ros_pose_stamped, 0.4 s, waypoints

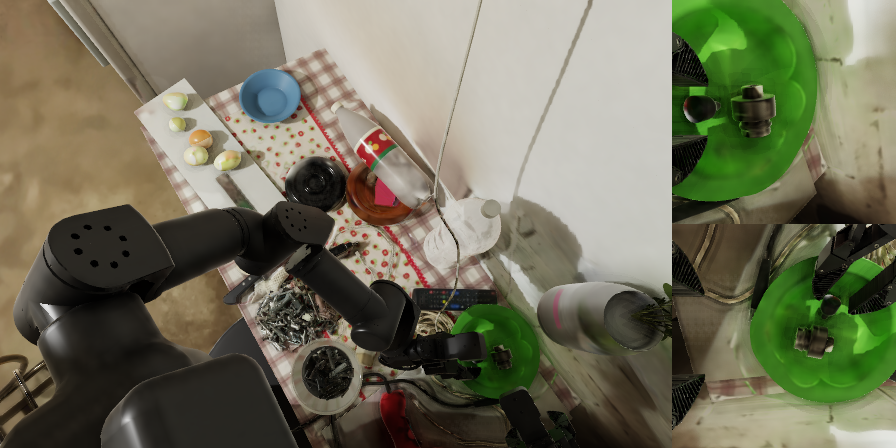R 423 -324 158, 33 -1 -94, 93 -13 33, 64. L 430 -180 43, 56 -48 -68, -54 -83 15, 40. Camera 194 23 1063, 15 22 -96, 82 -57 0
right_pose: {position: {x: 0.4231, y: -0.3243, z: 0.1585}, orientation: {x: 0.743, y: 0.648, z: 0.124, w: 0.114}}
right_gripper: {position: 0.0638}
left_pose: {position: {x: 0.4301, y: -0.1804, z: 0.0433}, orientation: {x: 0.887, y: -0.230, z: 0.359, w: 0.177}}
left_gripper: {position: 0.0403}

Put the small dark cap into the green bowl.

right_pose: {position: {x: 0.4232, y: -0.3241, z: 0.1585}, orientation: {x: 0.743, y: 0.648, z: 0.123, w: 0.114}}
right_gripper: {position: 0.0640}
left_pose: {position: {x: 0.3863, y: -0.1411, z: 0.1156}, orientation: {x: 0.887, y: -0.230, z: 0.359, w: 0.177}}
left_gripper: {position: 0.0413}
